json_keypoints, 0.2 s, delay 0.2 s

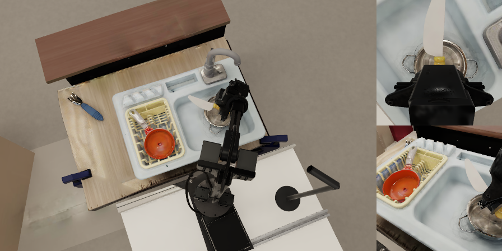R 224 -132 76, 11 14 -98, 82 -57 1, 26. Camera -36 81 1001, 26 -10 -96, -38 -92 0
{"arm": {"points": [211.0, -148.3, 194.5, 205.2, -118.3, 76.2, 243.1, -144.8, 76.6]}}

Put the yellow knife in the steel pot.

{"arm": {"points": [211.3, -153.3, 180.5, 215.2, -130.5, 62.3, 231.7, -141.8, 62.4]}}
